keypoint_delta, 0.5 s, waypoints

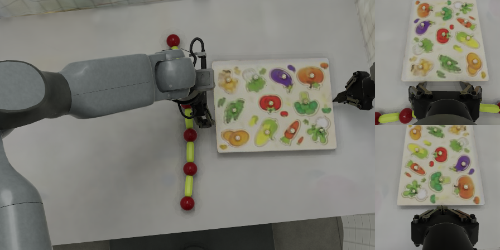R 371 1184 286, -37 93 -2, -4 1 100, 0. L 63 1183 276, 37 93 2, 5 0 -100, 89. Camera 1217, 0 98 19, 100 0 0

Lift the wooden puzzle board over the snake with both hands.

R484515504490496499489496499 L522514496508494498513495498
